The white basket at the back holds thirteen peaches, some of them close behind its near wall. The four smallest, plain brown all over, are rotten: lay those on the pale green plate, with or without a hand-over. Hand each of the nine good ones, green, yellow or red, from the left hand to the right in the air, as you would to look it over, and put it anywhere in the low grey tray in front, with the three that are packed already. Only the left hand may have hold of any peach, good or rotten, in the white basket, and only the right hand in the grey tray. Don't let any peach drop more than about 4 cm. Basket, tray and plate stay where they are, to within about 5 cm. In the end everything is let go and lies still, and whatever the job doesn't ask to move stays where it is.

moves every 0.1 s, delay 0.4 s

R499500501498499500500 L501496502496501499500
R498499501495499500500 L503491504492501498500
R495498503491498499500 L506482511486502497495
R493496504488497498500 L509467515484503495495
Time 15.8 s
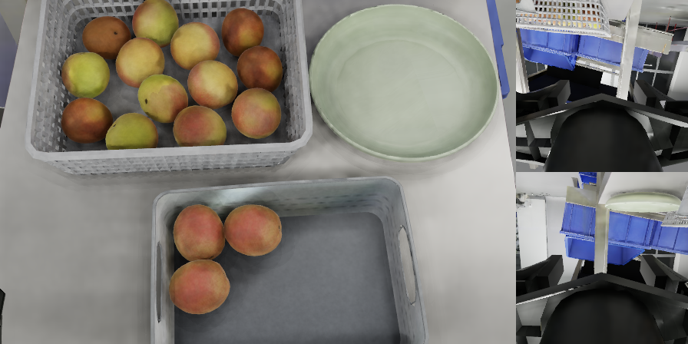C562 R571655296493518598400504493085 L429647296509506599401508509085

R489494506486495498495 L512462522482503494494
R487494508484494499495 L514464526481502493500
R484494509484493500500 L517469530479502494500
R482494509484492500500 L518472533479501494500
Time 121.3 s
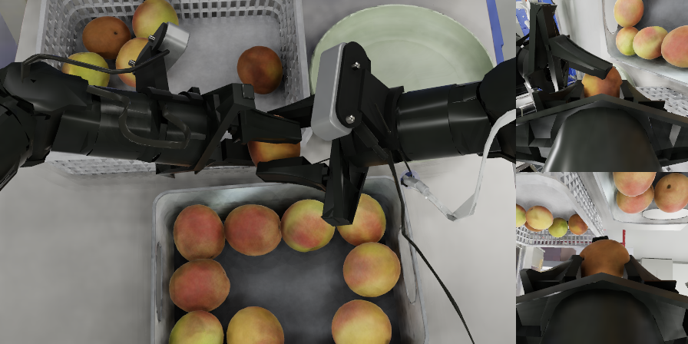C562 R497649330416551515486506401040 L500649331585549517449586506041

R504499500499500500506 L490496498499500500514
R506494500 L482492496
R510489502499501499500 L470490498502502502500
R513484503499502498500 L463493499504504505500
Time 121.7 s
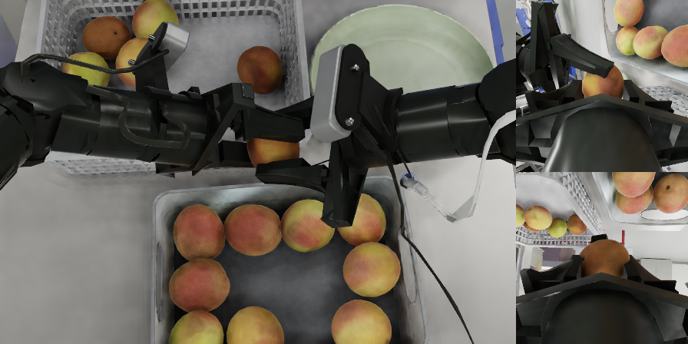C562 R497650330416551515486506401040 L500648331585549517449586506058

R510483503 L470499500503505505500
R511482511500503498500 L483507509508508507518
R513484519499505497500 L493514518513511508518
R516490527498506496500 L499520525515513509508
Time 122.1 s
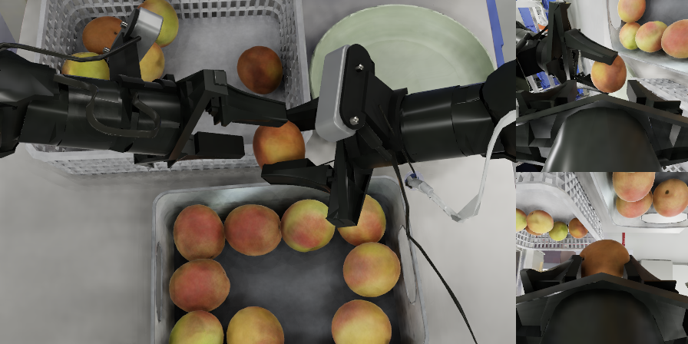C562 R498650330416552515486505401040 L496644332586547518451587507066

R518499531497507495500 L500525528516513510500
R519505532497507495500 L500526529516513510500
R519506532497507495500 L500525529517513511500
R518505533498506496500 L500524529517513510500
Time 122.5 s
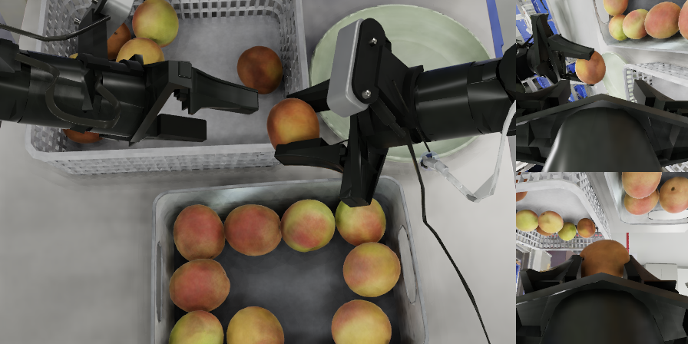C562 R502646334418555517482505402040 L488642335585551516447582522083

R518504533499506496500 L501522528517513510500
R518504532499506496500 L501521527518513510500
R519503532499507495500 L501520526518513510500
R519503532499508495500 L502519525518513510500
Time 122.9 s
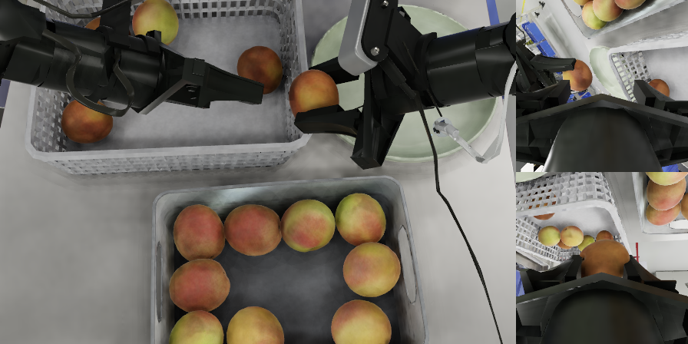C562 R507650344423561520477502403040 L488648345582556514444570545083

R519503532499508494500 L503518524518513510500
R520506535498510493500 L503515521517512510500
R522508537498512491500 L503513518515511509500
R523509538498513490500 L503510516514509508500
